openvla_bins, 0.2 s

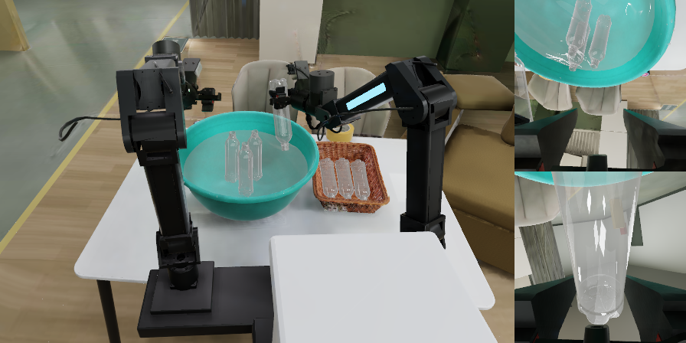R 63 -230 1049, -56 -38 73, -82 18 -54, 49. L -155 -173 965, 25 12 96, -96 -8 26, 55. Camera 847, 1 -79 -62

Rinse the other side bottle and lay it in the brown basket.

153 128 136 121 137 128 24 137 123 138 128 126 129 166
